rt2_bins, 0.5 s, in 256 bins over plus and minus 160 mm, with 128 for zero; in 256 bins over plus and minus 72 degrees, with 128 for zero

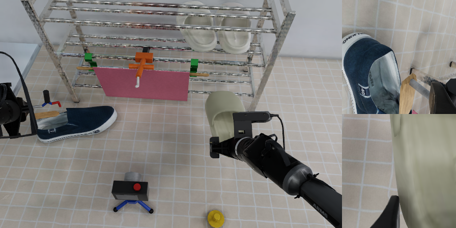R 379 -131 115, 54 7 -84, 12 -99 -1, 94. L 423 469 162, 67 12 -74, 72 16 68, 15. Camera 10 11 764, 58 5 -81, 8 -100 0

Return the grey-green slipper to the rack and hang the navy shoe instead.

0 135 129 126 128 128 114 121 128 128 128 128 128 128 255
